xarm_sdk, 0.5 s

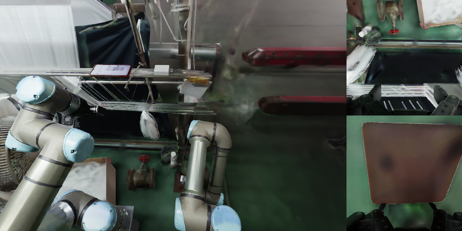R 292 -163 15, 7 1 -100, 98 -20 6, 65. L 367 315 799, 48 2 -88, 1 100 3, 88. Camera -83 -64 1341, 63 4 -77, 3 -100 -2
right.set_servo_cartesian([292.1, -162.8, 15.2, 176.4, -1.1, 78.8])
right.set_gripper_position(631)
left.set_servo_cartesian([367.4, 315.3, 798.6, 178.4, 28.7, 178.7])
left.set_gripper_position(850)

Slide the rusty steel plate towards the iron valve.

right.set_servo_cartesian([298.5, -141.5, 15.3, 175.9, -3.1, 80.1])
right.set_gripper_position(637)
